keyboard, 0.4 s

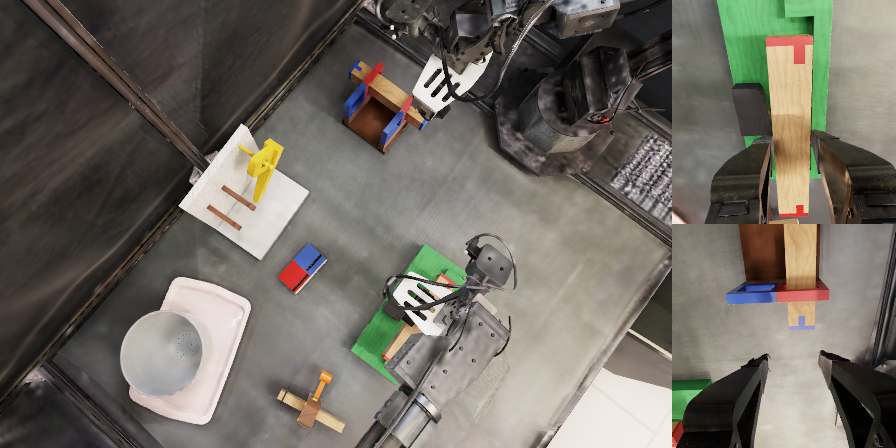R 152 620 301, -10 99 -4, 64 10 77, 37. L 131 679 -24, -5 100 1, 79 4 -61, 28. Camera 766, 0 98 18, 100 0 0

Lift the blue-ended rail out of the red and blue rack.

R> a2 f11 w5 i4 j1 L> d1 r1 x28
